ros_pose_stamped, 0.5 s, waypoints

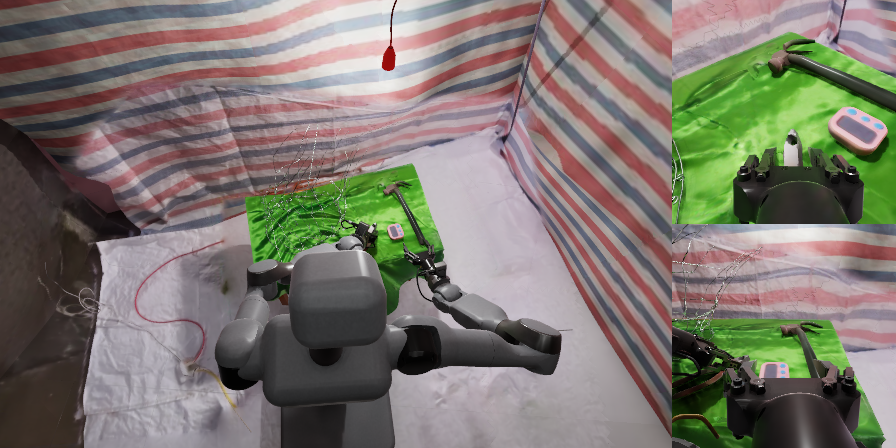R 466 -360 127, 91 20 -36, 22 -98 0, 77. L 590 -219 12, 60 -41 -69, -56 -83 0, 43. Camera -135 -31 1480, 46 -2 -89, -8 -100 -2
right_pose: {position: {x: 0.4656, y: -0.3602, z: 0.1265}, orientation: {x: -0.818, y: -0.089, z: -0.564, w: 0.063}}
right_gripper: {position: 0.0767}
left_pose: {position: {x: 0.5896, y: -0.2191, z: 0.0117}, orientation: {x: 0.878, y: -0.270, z: 0.377, w: 0.116}}
left_gripper: {position: 0.0434}

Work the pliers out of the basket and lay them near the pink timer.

right_pose: {position: {x: 0.4656, y: -0.3602, z: 0.1265}, orientation: {x: -0.819, y: -0.089, z: -0.564, w: 0.062}}
right_gripper: {position: 0.0768}
left_pose: {position: {x: 0.5874, y: -0.2194, z: 0.0088}, orientation: {x: 0.880, y: -0.270, z: 0.375, w: 0.114}}
left_gripper: {position: 0.0437}
